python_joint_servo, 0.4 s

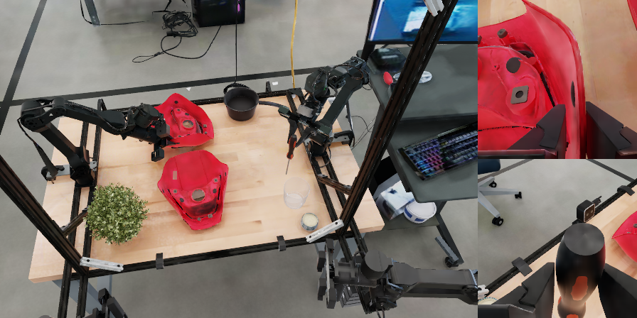R joints 40 39 54 -44 -6 -3, -166 -284 294, -62 60 -51, 69 72 1, 23. L joints 10 77 36 -4 -4 23, 65 110 105, 17 -69 -70, -95 7 -30, 7. Camera -888 5 1172, 61 -10 -79, -16 -99 0
right.servo_j([0.705, 0.677, 0.939, -0.776, -0.104, -0.051])
right.gripper.move(0.023)
left.servo_j([0.172, 1.349, 0.636, -0.068, -0.067, 0.393])
left.gripper.move(0.007)

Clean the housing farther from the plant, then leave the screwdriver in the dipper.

right.servo_j([0.931, 0.719, 0.958, -0.780, -0.008, 0.008])
right.gripper.move(0.000)
left.gripper.move(0.000)
